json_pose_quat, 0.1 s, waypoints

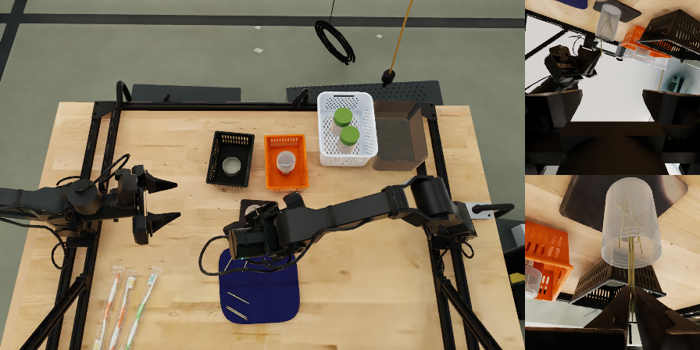R 19 19 114, 57 31 -76, -48 88 0, 3. L 29 206 160, 18 -97 -17, 93 23 -28, 80. Camera -273 -2 1023, 39 1 -92, 1 -100 -1
{"right": {"position": [0.019, 0.019, 0.114], "rotation": [0.333, -0.231, 0.910, 0.087], "gripper": 0.003}, "left": {"position": [0.029, 0.206, 0.160], "rotation": [0.430, 0.399, 0.654, -0.478], "gripper": 0.080}}

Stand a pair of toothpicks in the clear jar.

{"right": {"position": [0.019, 0.021, 0.086], "rotation": [0.350, -0.235, 0.902, 0.089], "gripper": 0.000}}
